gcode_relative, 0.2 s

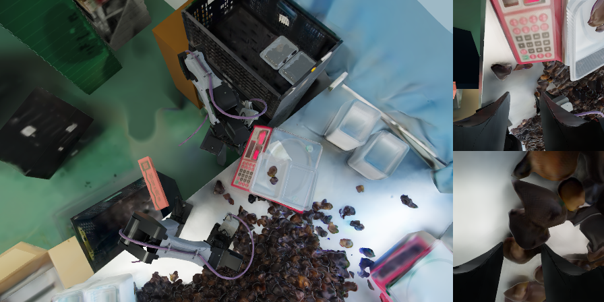R 196 -210 16, 3 30 -95, 100 -10 0, 40. L 119 140 195, 41 -8 -91, 89 -16 42, 32. Camera 168 -67 1058, -9 21 -97, 91 41 0

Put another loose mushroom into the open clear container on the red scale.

T1 G91 G1 X0.5 Y0.0 Z13.0 A0.0 B-0.1 C0.2 S38.2
T2 G91 G1 X0.0 Y0.0 Z0.0 A0.0 B0.0 C0.0 S32.1
